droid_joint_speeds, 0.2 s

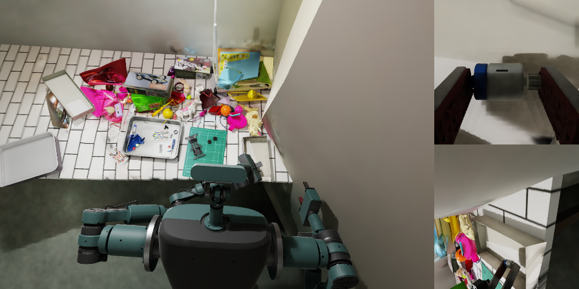R joints 99 -100 74 143 -20 -58 -88, 249 -414 174, 76 0 -65, -65 0 -76, 86. L joints -148 -139 143 -42 18 58 -4, 383 -213 50, 25 -47 -85, -88 -47 0, 37. Camera 46 1 1324, 34 1 -94, 6 -100 1

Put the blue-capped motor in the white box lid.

[0.00, 0.00, 0.00, 0.00, 0.00, 0.00, 0.00, 0.00, -0.01, 0.00, -0.02, 0.08, 0.01, -0.08, -0.02, 1.00]
